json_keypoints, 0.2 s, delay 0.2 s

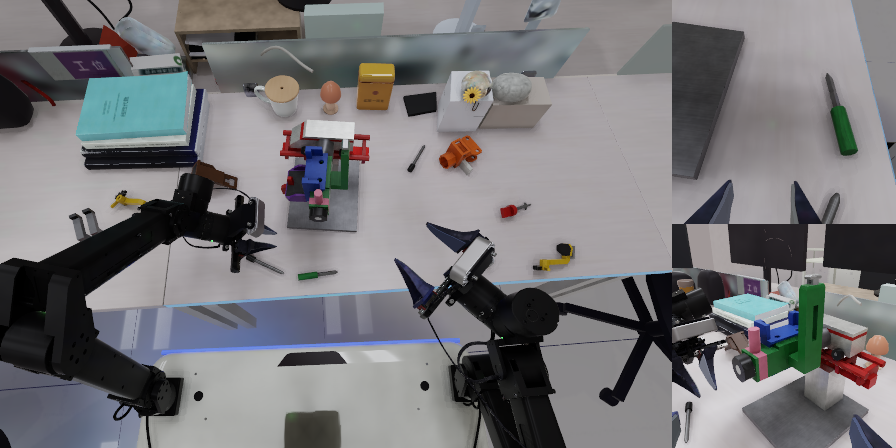R 220 -178 246, 71 71 1, 71 -71 -3, 86. L 302 93 79, -1 -82 -57, -100 -2 5, 30. Camera 32 -29 793, 39 -3 -92, -4 -100 1
{"right": {"points": [135.0, -262.8, 245.7, 182.4, -140.6, 248.3, 257.3, -215.4, 244.7]}, "left": {"points": [303.3, 192.3, 147.3, 277.1, 92.9, 80.5, 326.6, 94.0, 77.9]}}

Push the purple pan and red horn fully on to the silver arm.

{"right": {"points": [135.1, -262.9, 245.5, 182.3, -140.3, 248.1, 257.8, -215.8, 244.3]}, "left": {"points": [252.7, 182.3, 124.9, 236.0, 81.8, 56.9, 285.3, 86.2, 56.2]}}
